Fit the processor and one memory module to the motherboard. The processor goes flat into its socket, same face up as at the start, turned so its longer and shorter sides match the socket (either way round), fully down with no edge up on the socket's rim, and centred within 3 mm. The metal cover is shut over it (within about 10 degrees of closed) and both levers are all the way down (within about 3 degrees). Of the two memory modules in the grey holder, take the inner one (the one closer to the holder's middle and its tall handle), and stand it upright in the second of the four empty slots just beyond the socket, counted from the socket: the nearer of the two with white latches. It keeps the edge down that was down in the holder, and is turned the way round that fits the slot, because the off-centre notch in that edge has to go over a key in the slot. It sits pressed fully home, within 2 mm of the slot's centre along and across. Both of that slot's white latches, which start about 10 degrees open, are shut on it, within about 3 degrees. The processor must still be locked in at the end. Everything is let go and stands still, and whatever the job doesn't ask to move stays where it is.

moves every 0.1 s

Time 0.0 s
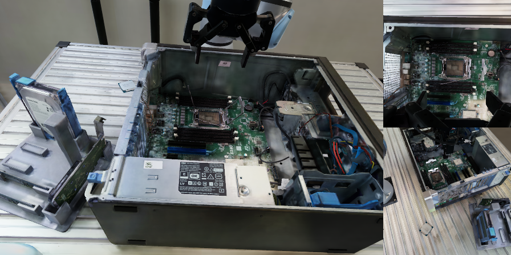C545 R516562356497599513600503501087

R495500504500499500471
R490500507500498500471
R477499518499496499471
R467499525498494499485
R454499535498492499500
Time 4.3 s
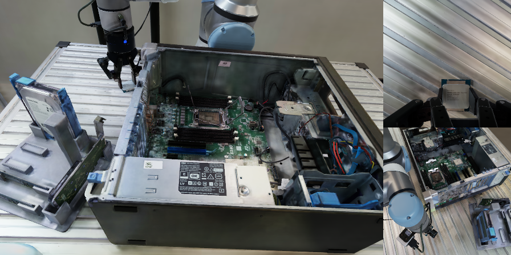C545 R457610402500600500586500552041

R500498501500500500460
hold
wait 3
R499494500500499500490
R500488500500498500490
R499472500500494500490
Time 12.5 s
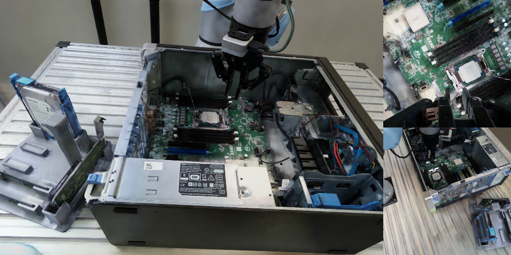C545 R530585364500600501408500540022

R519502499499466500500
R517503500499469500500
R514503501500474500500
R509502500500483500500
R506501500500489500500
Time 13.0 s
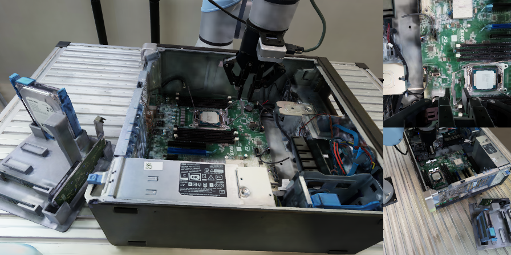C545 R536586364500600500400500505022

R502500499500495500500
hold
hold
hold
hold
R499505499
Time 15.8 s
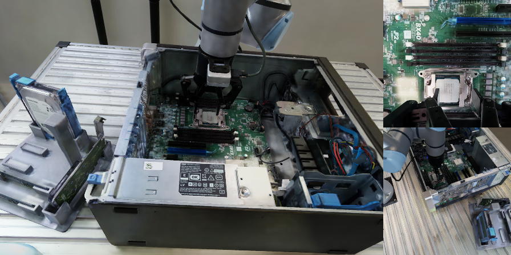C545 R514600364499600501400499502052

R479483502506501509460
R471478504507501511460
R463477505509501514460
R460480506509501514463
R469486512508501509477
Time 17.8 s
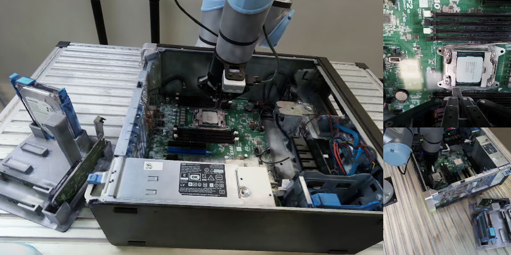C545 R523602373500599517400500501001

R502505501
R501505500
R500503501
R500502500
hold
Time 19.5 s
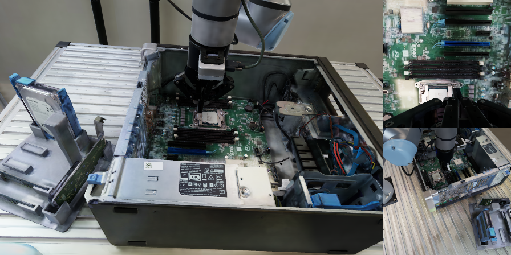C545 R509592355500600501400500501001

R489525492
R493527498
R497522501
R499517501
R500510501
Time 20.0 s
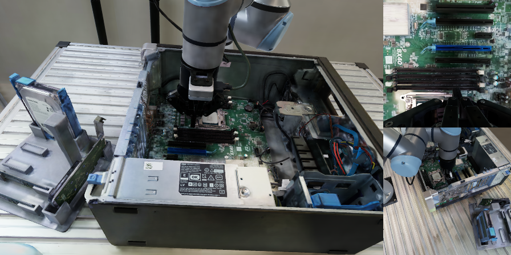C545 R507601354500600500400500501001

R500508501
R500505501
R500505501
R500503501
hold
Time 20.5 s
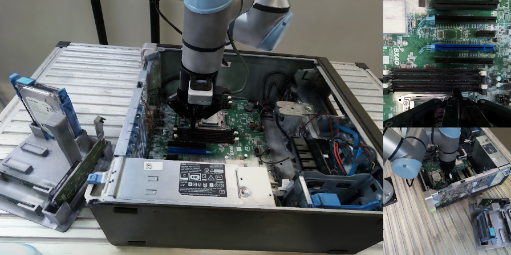C545 R507603354500600500400500501001

hold
hold
R499493500500503500522
R499486499500506500522
R497465497500514500522
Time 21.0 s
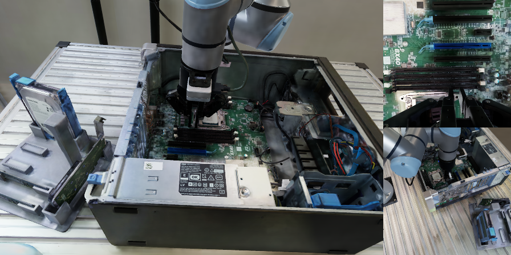C545 R507601354501600501400500507017

R496450495500519501510
R493433493499526501500
R491427492499529501500
R479428485499534500500
R469433479500537500500
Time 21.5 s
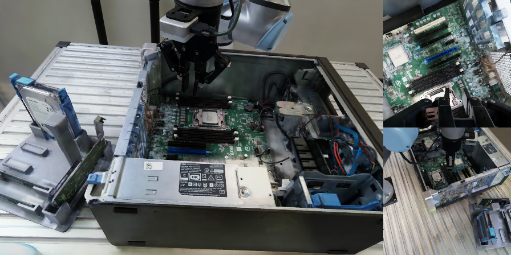C545 R501571350500600500413500549023

R453452469500538500500
R445467464500537500500
R437486460500534500500
R435492459500531500500
R434498459500530500500
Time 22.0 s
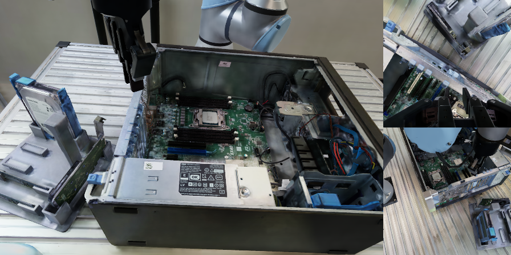C545 R475560334500600501451500587023

R434498459499530500500
R433500463500531500500
R431502466500530500500
R429504470500530500500
R428506473500530501500
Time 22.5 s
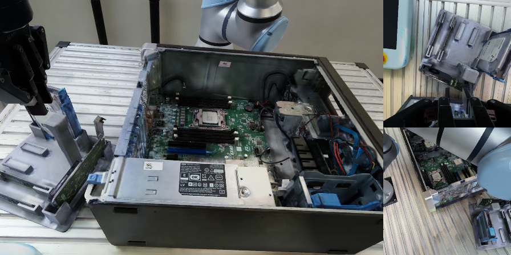C545 R444562318500600500497500600023

R433512477500530500500
R438517479500531500500
R457535488500520500500
R473550495500509501500
R491563503
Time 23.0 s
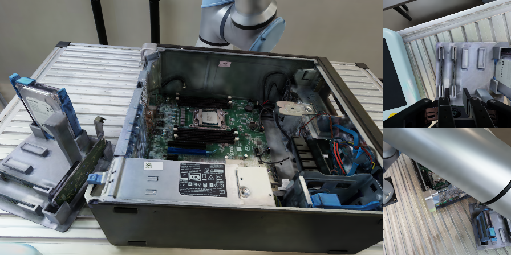C545 R422579312500600500529500596023

R497565505
R501556504
R500547503
R500531501
R500521501
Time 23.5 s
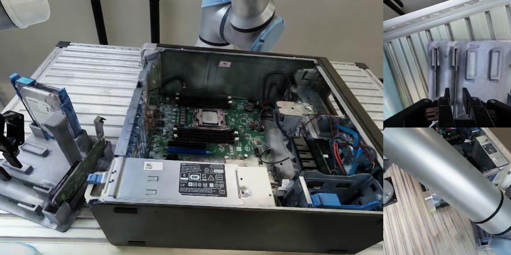C545 R422598313500600500529500596023

R500509500
R500504501
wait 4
R500503501500501500500
R499507501500502500500
R499512501
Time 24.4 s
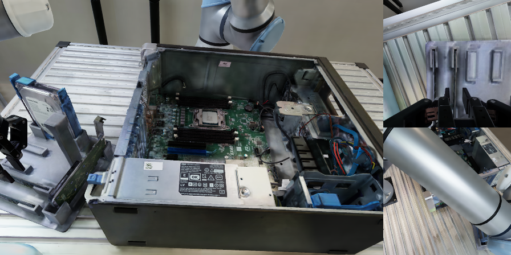C545 R422601314500600500531500595023

R499515501
R500513501
R500510500
R500505500500501500478
R500503499500501500478
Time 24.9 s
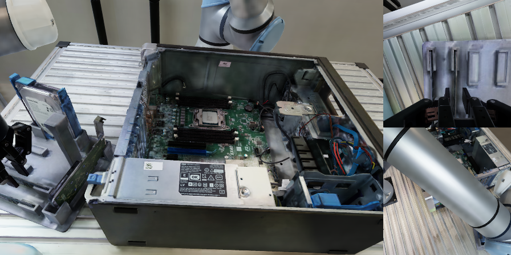C545 R422605314500600500531500595015

R500501500500500500478
R500501500500500500492
hold
hold
hold
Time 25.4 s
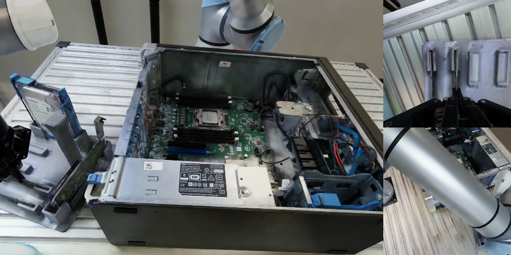C545 R422605314499600500531500595002

R501495500
R501490500
R500476500
R498464498
R498454497
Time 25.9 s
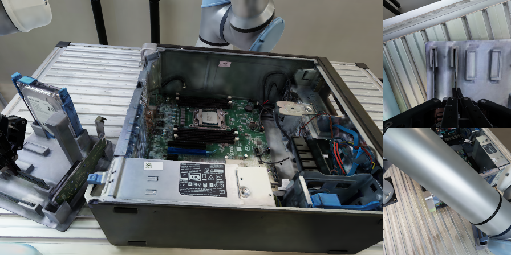C545 R422597314500600501532499595002

R498453497
R498457496
R499463496
R499474497
R499481498
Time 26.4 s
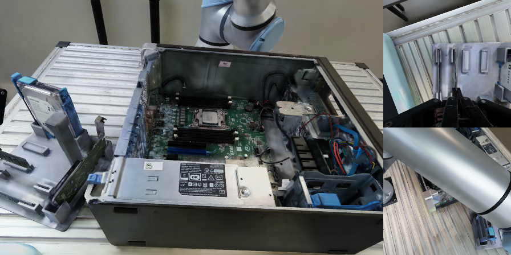C545 R422582313500600501532499595002

R499490498
R499493498
R499496498
R499497498
R499497498
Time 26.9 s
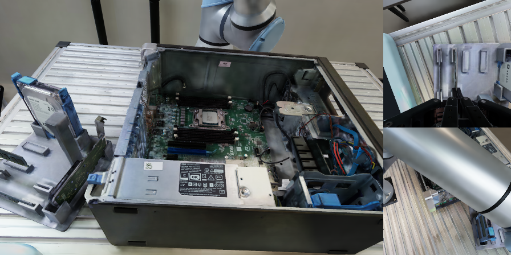C545 R422581313500600500532500595002

R500498499
R500498499
R500498499
R500498499
R500498499
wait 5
R500493499
R500486499500499500498
R502466499500497499498
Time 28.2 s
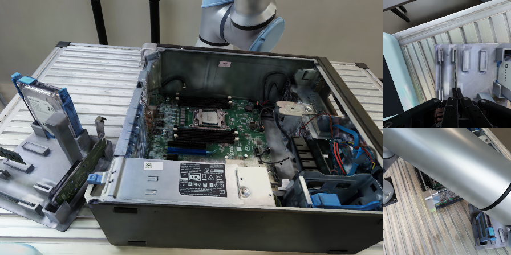C545 R422576313500600500531500595002

R505453499500495499498
R525447503500494500498
R544453509500493500498
R564471517500493500498
R570487520500493500498
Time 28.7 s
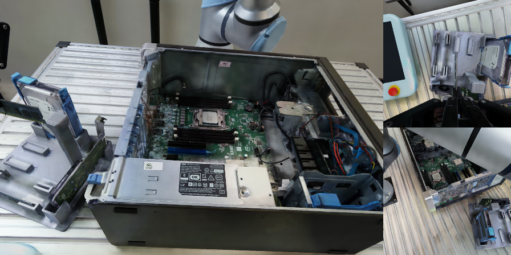C545 R438557316500600500521500598002

R574499523500494500498
R573500525500494500498
R571501530501495500498
R571502532501495500498
R568502536501495500498
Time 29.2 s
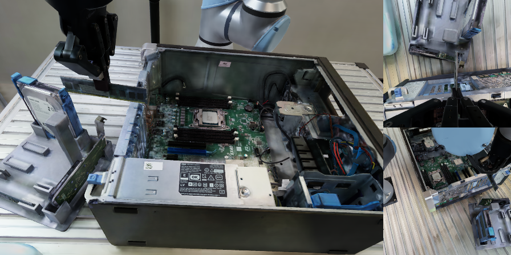C545 R471556328500600500513500599002

R568502537500494500498
R567501539500494500498
R567501538500494499498
R565511537500494499498
R562520534500494499498
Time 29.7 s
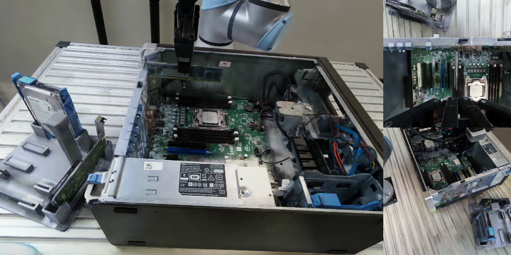C545 R502558345500600500503500600002

R547542524500496500498
R534558515
R519570506
R513569504
R506559502
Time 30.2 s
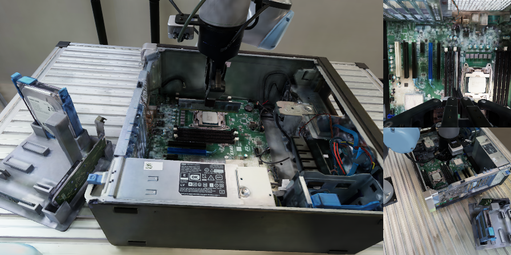C545 R514583349500600499501501600002

R504550502
R502533502
R501523502
R501511502
R501506502
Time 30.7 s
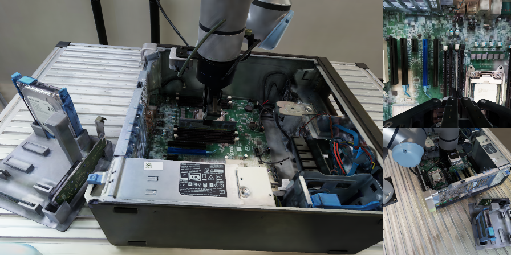C545 R514595349500600499501501600002

R501503502
R501502502
R501502502
R501502502
R501502502
R501502502
R500502502
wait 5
R499502501
R499502501501501500498
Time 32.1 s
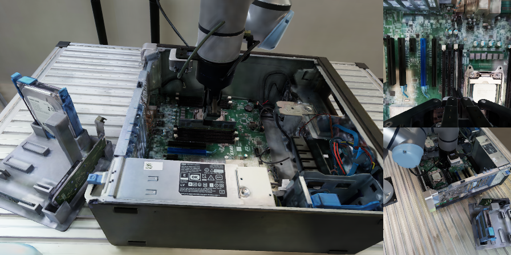C545 R514596350500600500501500600002

R499502501
R499501500
R499501499
R499501499
hold
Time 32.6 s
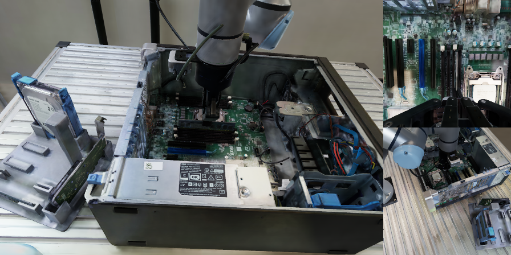C545 R514597350500600500502500600002

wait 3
R500501499
R500502499
R500502499
R500502500
hold
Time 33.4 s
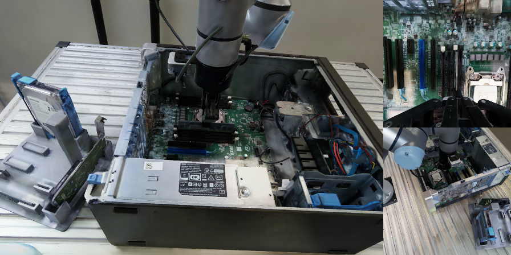C545 R514598350500600500502500600002

hold
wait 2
R500501500
R500503500
R500503500
R500503500
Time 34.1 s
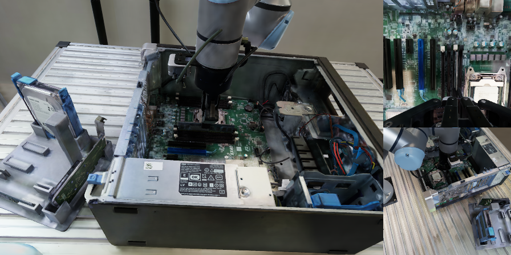C545 R514598350500600500502500600002

hold
R500503500
R500503500
R500503500
R500502500
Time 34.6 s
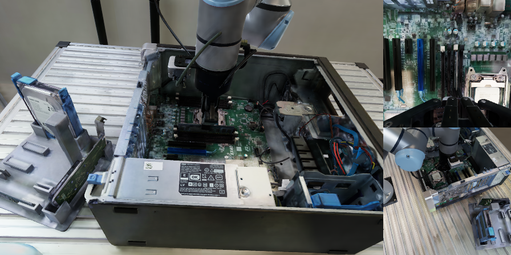C545 R514600350500600500502500600002

R500502500
R500503500
R500503500
R500503500
hold
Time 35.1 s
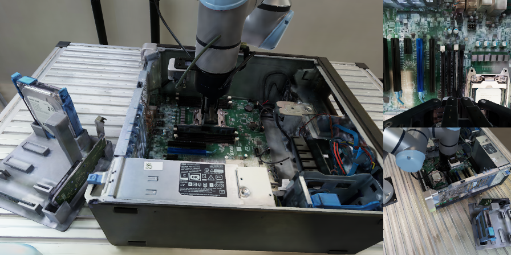C545 R514601350500600500502500600002

hold
hold
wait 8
R500500500500500500514
R500500500500500500512
R500499500500500500512
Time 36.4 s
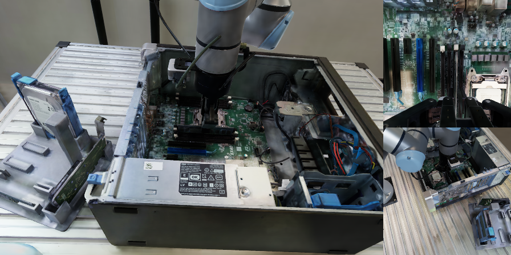C545 R514601350500600501502499600014

hold
R499492500
R497485500
R486480499499500504500
R476480499499500508500
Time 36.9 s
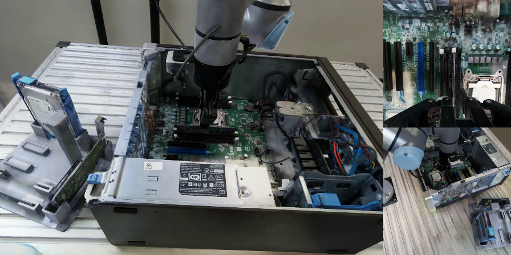C545 R512597351498600501501499600014

R460487499499500511486
R451493498499499512486
R452502498500500507486
R460506499
R477515499
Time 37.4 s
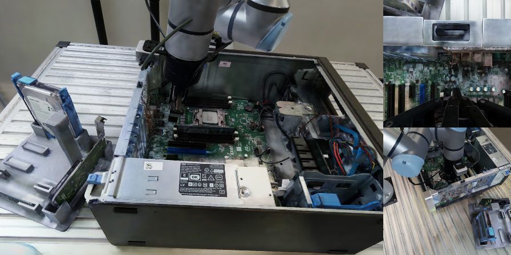C545 R493596351486599501501499600000

R488522498
R499520499
R502513500
R503504500
R504503500
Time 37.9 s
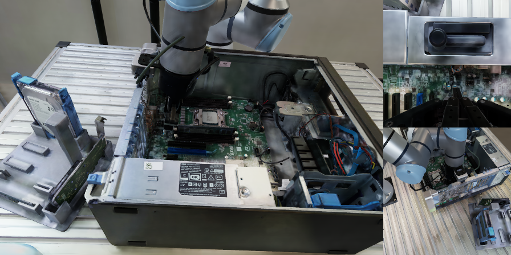C545 R492602351486599501501500600000

R504501499
R504500499
R503500499
hold
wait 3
R499494500
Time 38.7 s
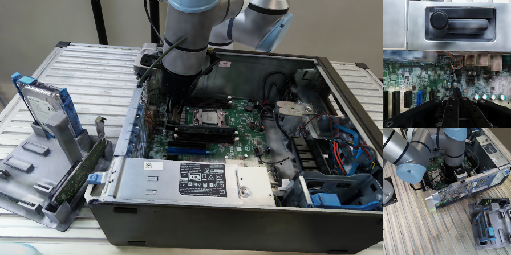C545 R493602351486599501502500600000

R497489500
R501479499499499498500
R504473498
R519479498499500497500
R531489498500500497500
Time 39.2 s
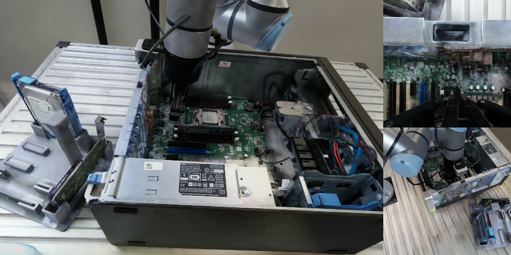C545 R498595351490600500501500600000

R550497498500500496500
R561498498500500496500
R568499499500500495500
R567500500500500495500
R559500500500500496500
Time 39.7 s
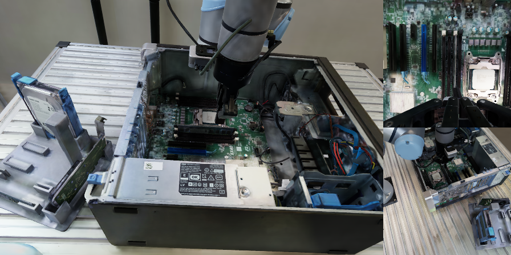C545 R524594350496600500501500600000

R551500500500500496500
R537506500
R527512498
R513519499
R505521500
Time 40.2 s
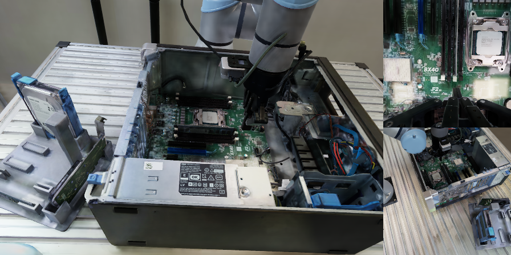C545 R538599350499600500501500600000

R498515500
R497508500
R496502500
R497501500
R497500499
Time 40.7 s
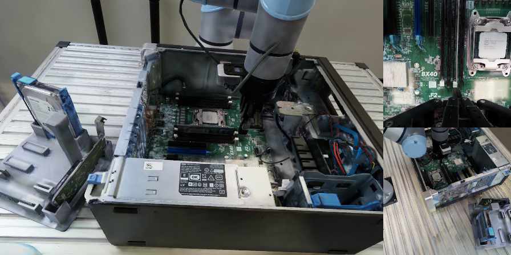C545 R537602350499600500501500600000

R497500500
R497500500
hold
hold
hold
R501495499
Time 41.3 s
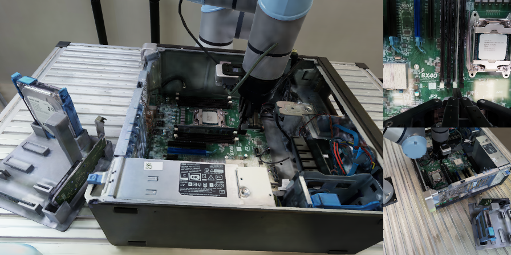C545 R536602350499600501501499600000

R503491499
R502478499
R500468498
R492459494499500500540
R485458491499500499540
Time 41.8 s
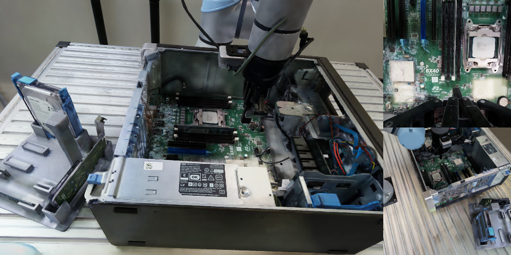C545 R535591350500600501501499600006

R481463490499500499540
R483470491500500500540
R489480493500500500540
R492486495500500500540
R497493497499500500540
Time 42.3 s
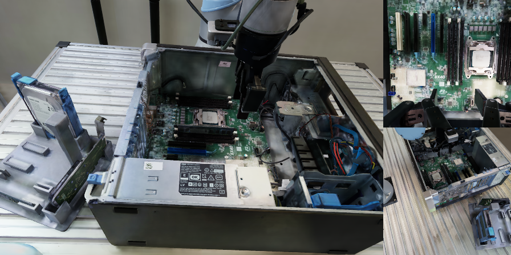C545 R529580347500600501501499600065

R499496498499500500529
R500498498499500500517
R500499499500500500506
hold
hold
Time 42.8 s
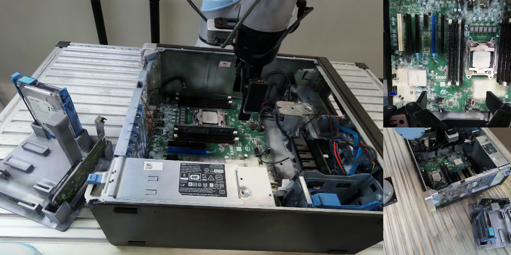C545 R529580347500600500501500600087

hold
hold
hold
hold
hold
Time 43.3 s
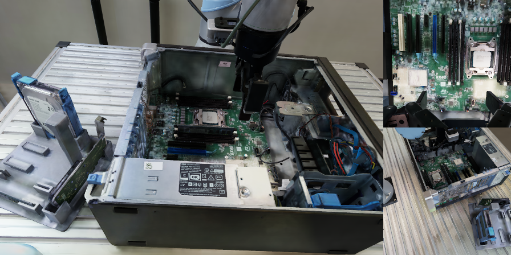C545 R529579346500600500501500600087

hold
hold
hold
hold
hold
